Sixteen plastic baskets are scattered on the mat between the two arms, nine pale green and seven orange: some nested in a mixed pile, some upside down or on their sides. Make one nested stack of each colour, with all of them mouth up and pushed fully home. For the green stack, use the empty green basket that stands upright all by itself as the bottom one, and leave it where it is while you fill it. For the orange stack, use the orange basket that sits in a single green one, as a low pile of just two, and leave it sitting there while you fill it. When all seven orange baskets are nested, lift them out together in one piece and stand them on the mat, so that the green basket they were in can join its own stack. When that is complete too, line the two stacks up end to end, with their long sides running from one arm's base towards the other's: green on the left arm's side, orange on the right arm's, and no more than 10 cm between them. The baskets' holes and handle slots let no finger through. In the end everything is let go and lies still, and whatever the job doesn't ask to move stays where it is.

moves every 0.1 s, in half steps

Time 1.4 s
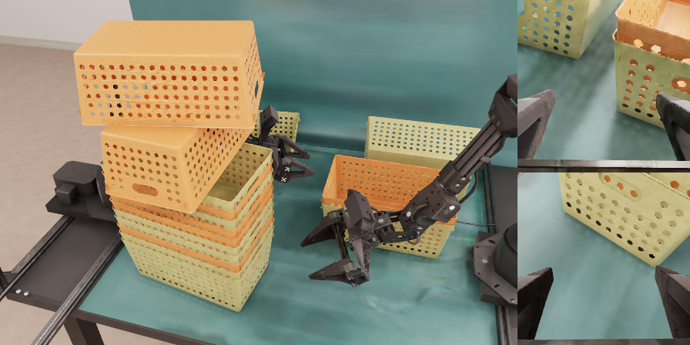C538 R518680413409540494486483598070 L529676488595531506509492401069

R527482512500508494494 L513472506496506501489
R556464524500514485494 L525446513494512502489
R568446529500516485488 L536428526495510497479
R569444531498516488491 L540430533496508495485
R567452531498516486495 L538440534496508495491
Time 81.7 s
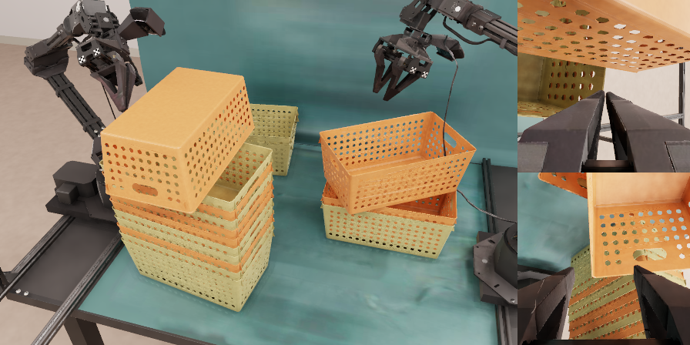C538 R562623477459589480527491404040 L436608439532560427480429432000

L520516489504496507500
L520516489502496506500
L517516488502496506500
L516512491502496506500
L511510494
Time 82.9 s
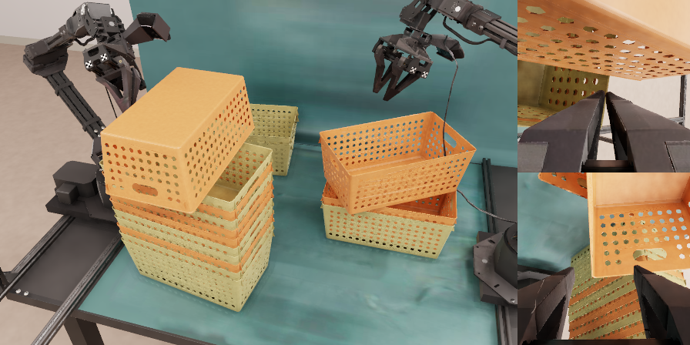C538 R562624478459589480526491404040 L439610437532562428484429431000

R501562502
R503560501
R503562497500500500494
R503564497500500500494
R503548497
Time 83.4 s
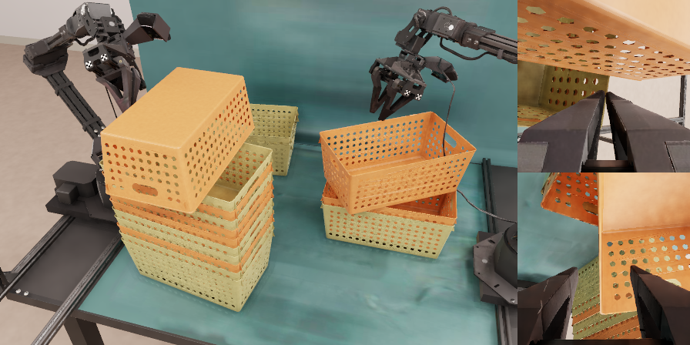C538 R562637478459589480525491404035 L439610437532562429484429431000

R503536497501500502495
R503534495501500502495
R504522494
R504510494
R504502494
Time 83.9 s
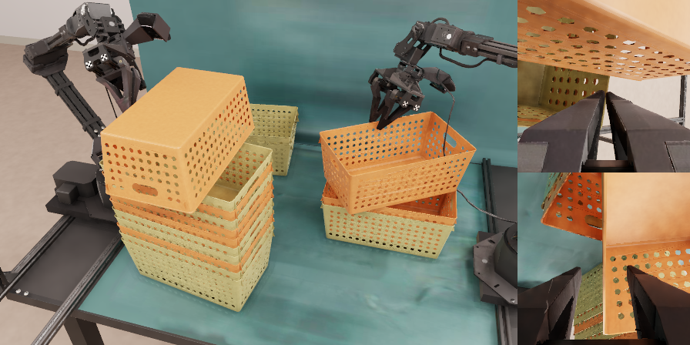C538 R562642478459589481525491404030 L439610437532562429484429431000

R504500494
R504498494
R505498496
R503500497500500500470
R503500497500500500470
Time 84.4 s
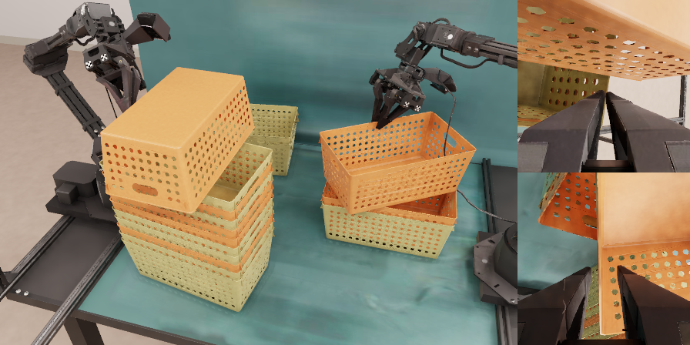C538 R562642478459589481526491404009 L439610437532562429484429431000

R502500499500500500484
hold
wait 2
R500486500
R500470500
R501452502
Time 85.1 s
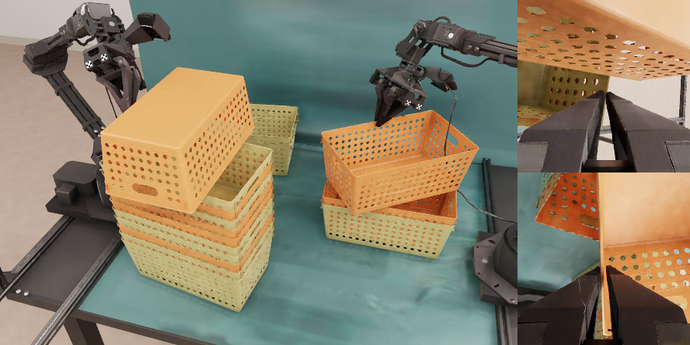C538 R562640477459589480527490404002 L439610437532562429484429431000

R497438505
R497454503
R499472503
R499486503
R497490503
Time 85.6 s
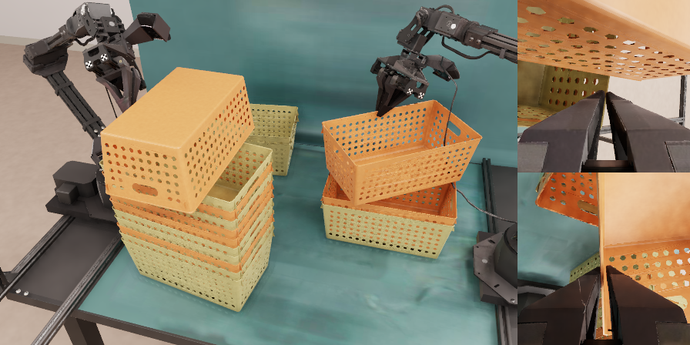C538 R562635477459589480527491404002 L439610437532562429484429431000

R497488503
R499492503
R499494503
hold
hold
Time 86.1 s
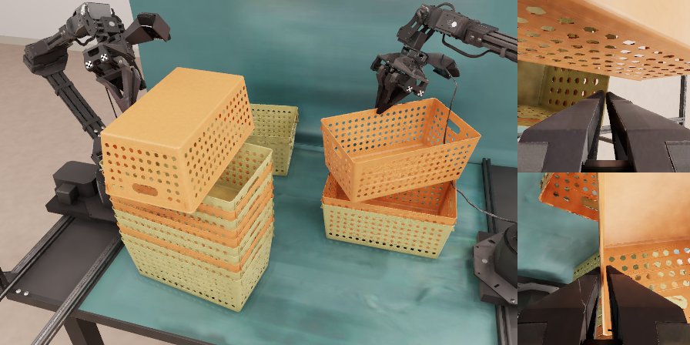C538 R562633478459589481526491404002 L439610437532562429484429431000

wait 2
R508492499497510499499
R516484499497522499499
R527476498497534499499
R533480498497540499499
R537488497497544499499
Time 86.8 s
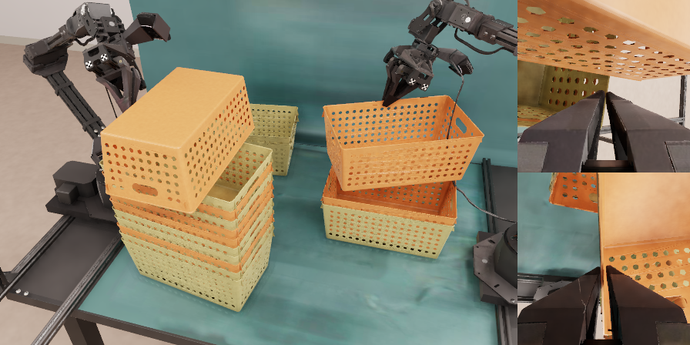C538 R566628477456589489505490401002 L439610437532562429484429431000

R537494499497544499499
R537504499497544499499
R536514501497544499499
R532538502497538499499
R528556502497534499499
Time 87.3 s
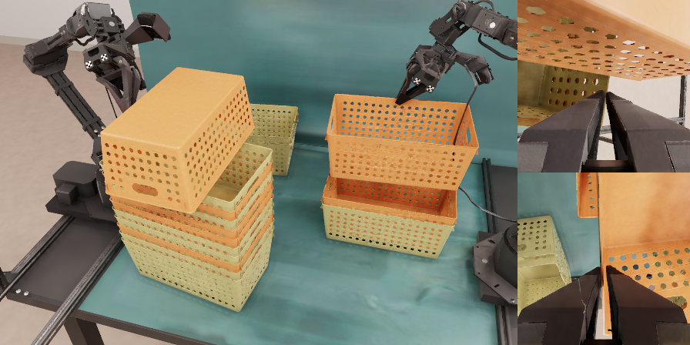C538 R573629477454589504473490404002 L439610437532562429484429431000

R517572501497520497499
R509574503497508499499
R506576500
R504574501
R504576501
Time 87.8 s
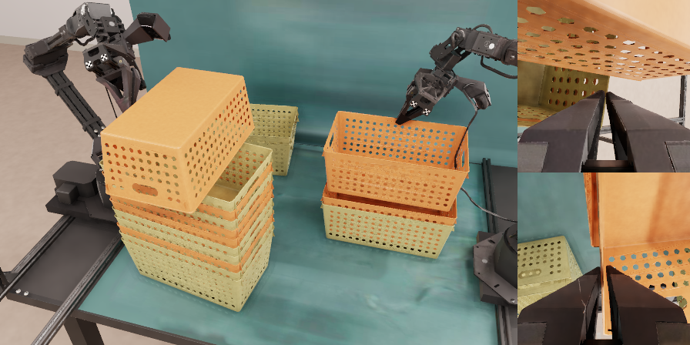C538 R574641477455589507467490406002 L439610437532562429484429431000

R504580499
R502586499495500497499
R504586499494500496499
R503576497494500496499
R503554497495500497499
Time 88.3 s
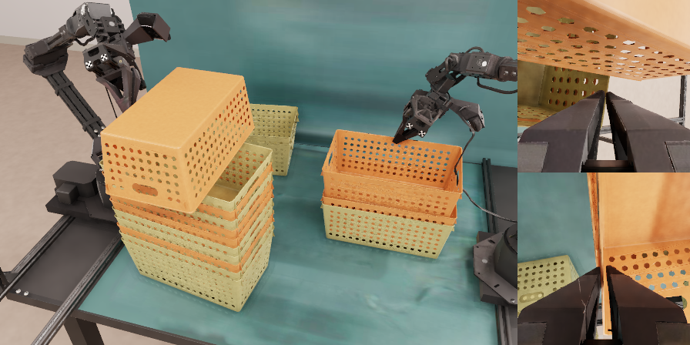C538 R575654478455589507466491406002 L439610437532562429484429431000

R501548496
R503548495495498497499
R503548495495498497499
R503544495495500497499
R504542494495500497499
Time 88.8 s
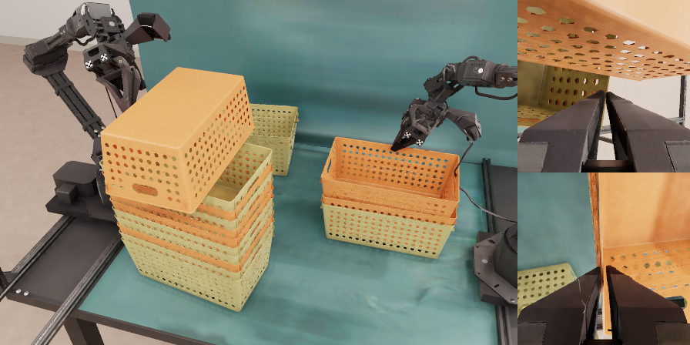C538 R574659478454589508466491406002 L439610437532562429484429431000

R504540494495500497499
R504538494494500496499
R504538494494498496499
R504534494495498497499
R504528492495498497499
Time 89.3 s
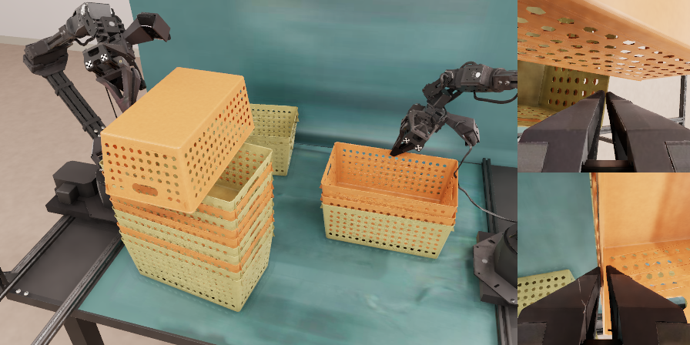C538 R574662478455589508466491406002 L439610437532562429484429431000

R504524492495498497499
R504522492495500497499
R504522492495500497499
R504522494495500497499
R503516495
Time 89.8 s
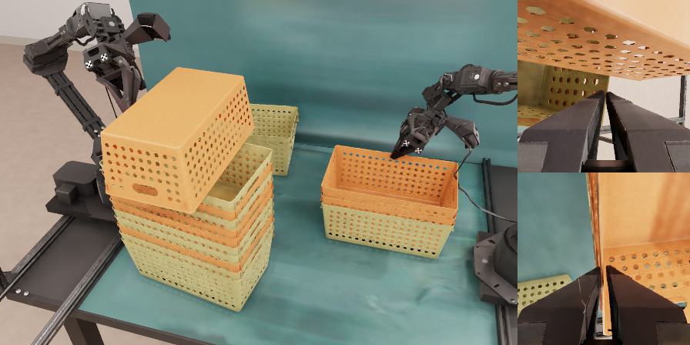C538 R575664477455589506466490407002 L439610437532562429484429431000

R501510497
R501504497
hold
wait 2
R500502500499500498526
R502502499499500498526
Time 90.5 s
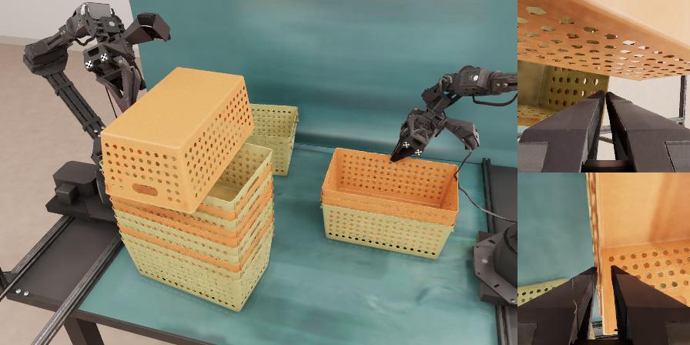C538 R575665477456589506466489407016 L439610437532562429484429431000

R501500502500500500518
hold
hold
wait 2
R500464500
R502428499
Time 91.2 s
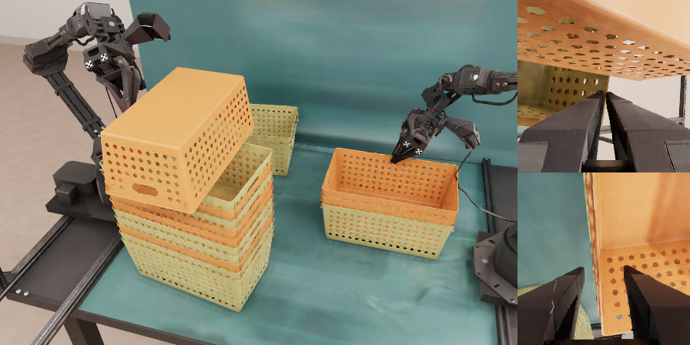C538 R575663476456590504466488407026 L439610437532562429484429431000

R491392497508492499500
R482374495518486496500
R469394487528478495500
R458418480534472493500
R453438479536468493495
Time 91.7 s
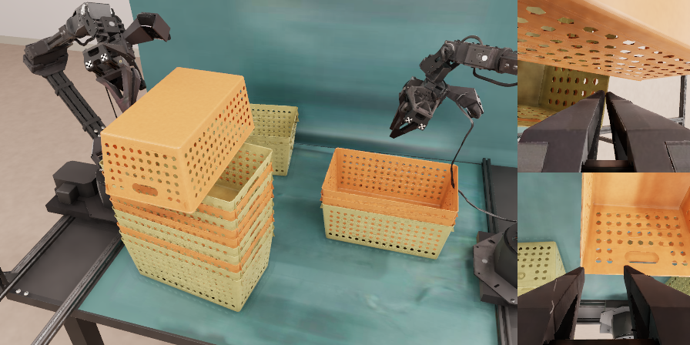C538 R570645474460591511479502402025 L439610437532562429484429431000

R455448479536468493495
R457454482537468492495
R454456481538468494500
R454460481538468494500
R454458481538468494500
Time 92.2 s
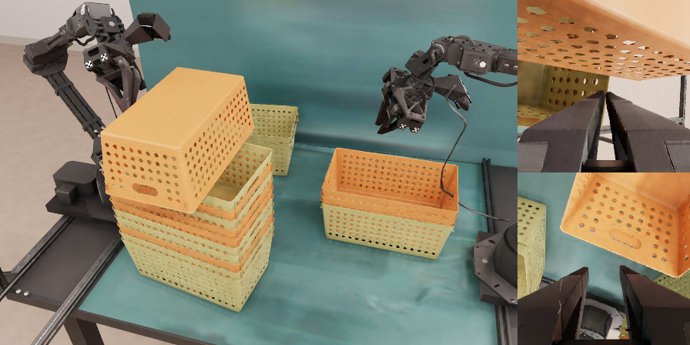C538 R561639469462590523504527404020 L439610437532562429484429431000

R454460481540468494495
R454458481540468494495
R453460479539466496495
R452460480539466496500
R453462479538466494500
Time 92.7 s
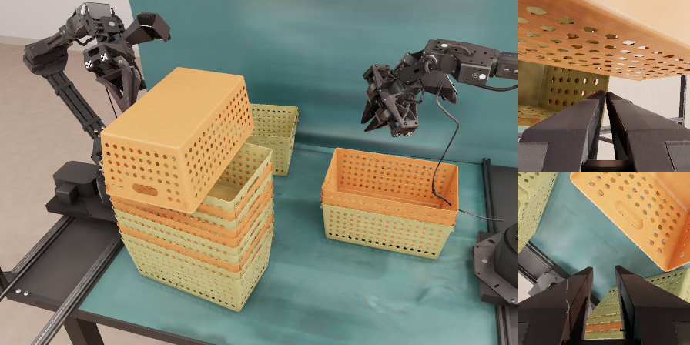C538 R552633464460584537528549417014 L439610437532562429484429431000

R452462480540466494500
R451466478539466492500
R451468478539466492500
R450466476540466494495
R448464477540466494495
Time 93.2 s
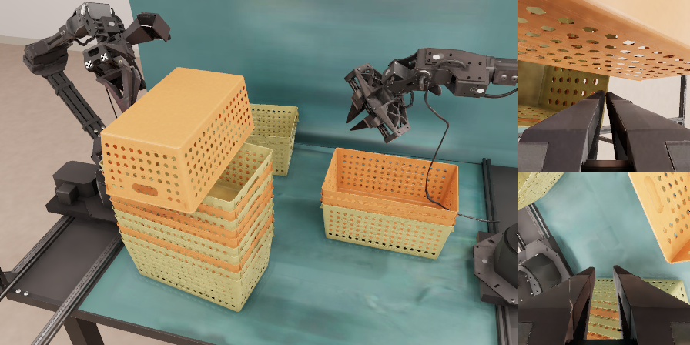C538 R543629459456576548549565442010 L439610437532562429484429431000

R448464475540466494500
R450466474540466494500
R449464472540466494500
R449464470540466494500
R450462470540466494500
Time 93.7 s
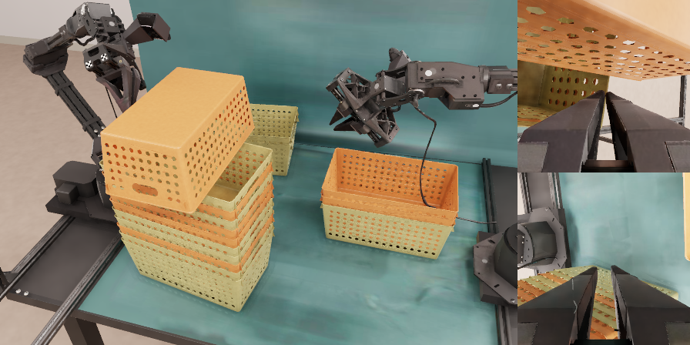C538 R533625453449566555564572474008 L439610437532562429484429431000

R450462468540466494500
R450464468540468494500
R449462466541468495500
R449462466541468495492
R449462464541466495492
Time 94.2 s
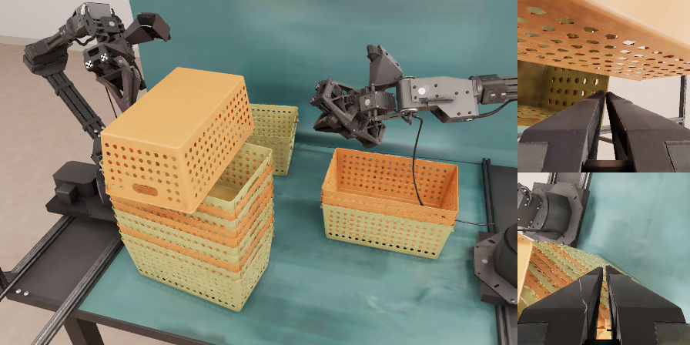C538 R523622446440555558571569509000 L439610437532562429484429431000

R450462461541468495500
R449462460541468495500
R452460461542468495500
R451460459542468495500
R451460457541468497500
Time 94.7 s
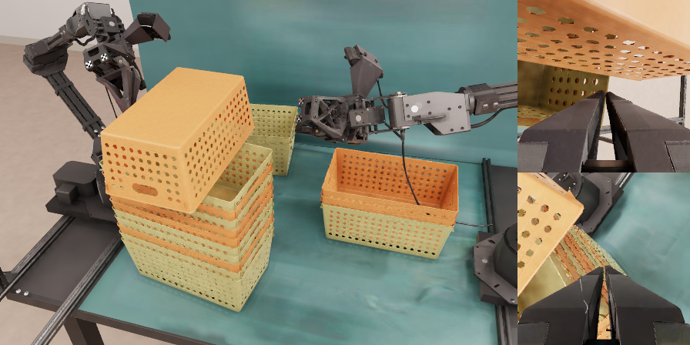C538 R514618438430543557570557543000 L439610437532562429484429431000

R451462457541468497500
R452464456541468497500
R452462456541468497500
R452462454541470497500
R451462453541470497500
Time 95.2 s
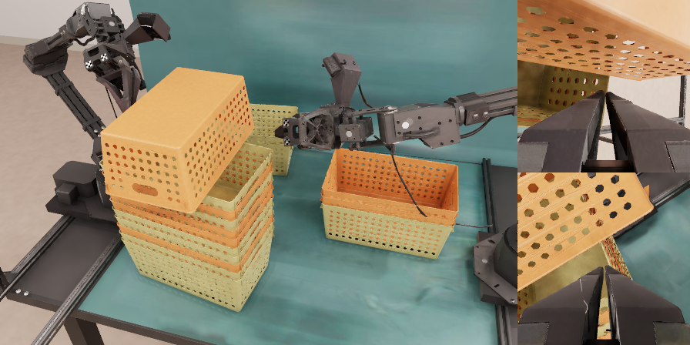C538 R504615430420532550560537571000 L439610437532562429484429431000

R451460453542468499500
R454460454540470500500
R469464468526480502500
R471468469523482501500
R470468472524482503500
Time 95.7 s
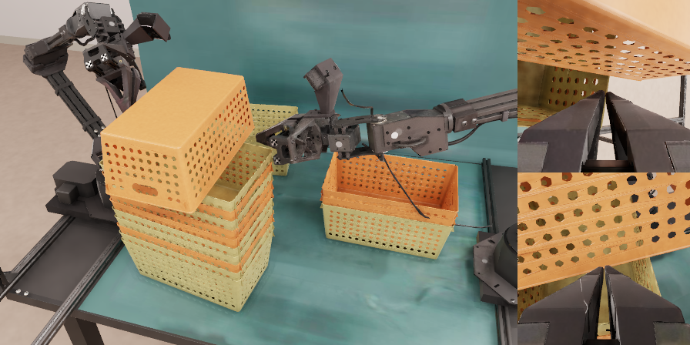C538 R496613424413525543547517586000 L439610437532562429484429431000

R472470471524482503500
R478472476520486502500
R481468479516488503500
R483470480512490505500
R484472482512490505500
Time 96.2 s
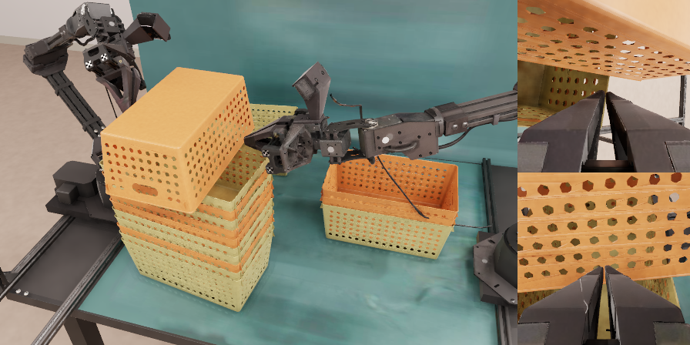C538 R491613421410522538540507591000 L439610437532562428484429431000

R484470482512490505500
R484470482512490505500
R487470485510490505500
R493472490508494504500
R498472494504496505500
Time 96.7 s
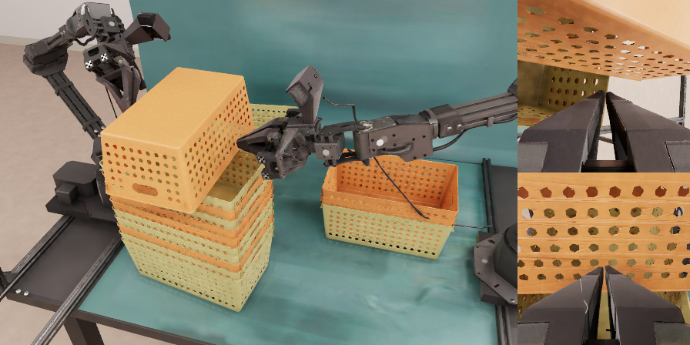C538 R488613419409521534535501594000 L439610437532562428484429431000

R501472497502498506500
R501472497502498506500
R501474496502498506500
R501476497
R502480499
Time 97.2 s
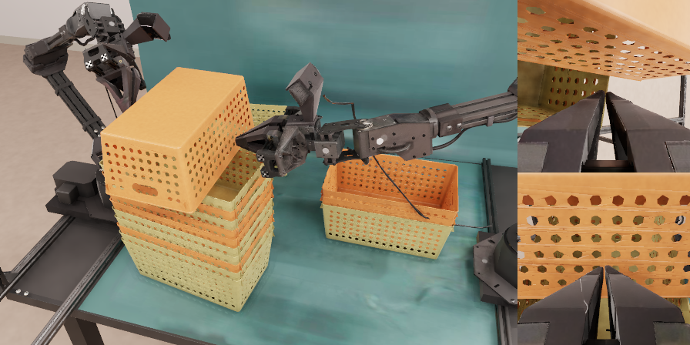C538 R488611418408520534535500594000 L439610437532562428484429431000

R504484499
R504486501
R504492499
R502494499
R501496497
